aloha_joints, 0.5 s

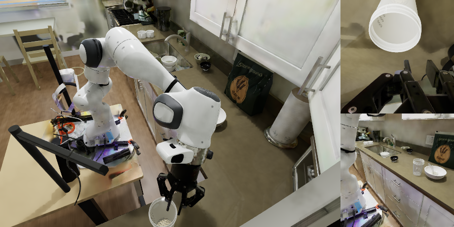R joints -39 24 -37 -86 -16 118 67, 157 -703 455, -37 -33 -87, 74 -67 -6, 30. Camera 69 -880 1013, 28 67 -69, 92 -39 0
[-0.688, 0.420, -0.641, -1.503, -0.271, 2.052, 1.163, 0.34]

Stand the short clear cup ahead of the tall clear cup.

[-0.586, 0.348, -0.576, -1.619, -0.297, 2.113, 1.161, 0.34]
